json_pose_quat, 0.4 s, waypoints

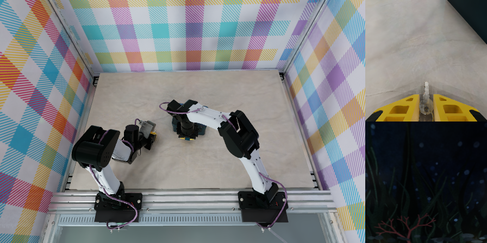R 295 5 36, 1 0 -100, -14 -99 0, 24. L 330 186 13, 71 -41 -58, -51 -86 -1, 13. Camera -165 9 966, 51 2 -86, -1 -100 -3
{"right": {"position": [0.295, 0.005, 0.036], "rotation": [0.002, 0.998, -0.069, 0.004], "gripper": 0.024}, "left": {"position": [0.330, 0.186, 0.013], "rotation": [0.116, 0.856, -0.237, 0.444], "gripper": 0.013}}

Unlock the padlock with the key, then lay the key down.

{"right": {"position": [0.296, 0.006, 0.039], "rotation": [0.003, 0.998, -0.069, 0.006], "gripper": 0.008}, "left": {"position": [0.336, 0.182, 0.012], "rotation": [0.134, 0.849, -0.249, 0.447], "gripper": 0.000}}
